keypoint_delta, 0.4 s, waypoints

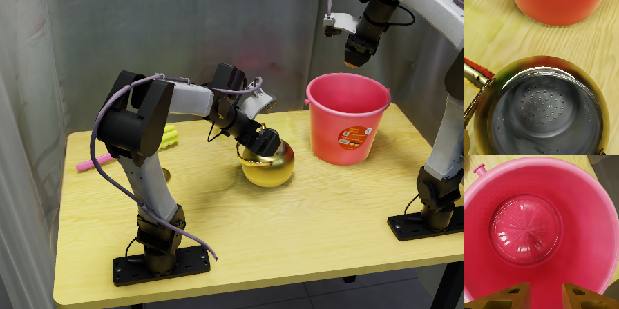R 284 573 1111, -21 93 32, 35 -23 91, 17. L 68 727 1004, 61 70 39, 59 -6 -81, 93. Camera 852, 0 61 79, 100 0 0

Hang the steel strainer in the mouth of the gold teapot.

R500500500499501496502499504 L510512507504498498493503502
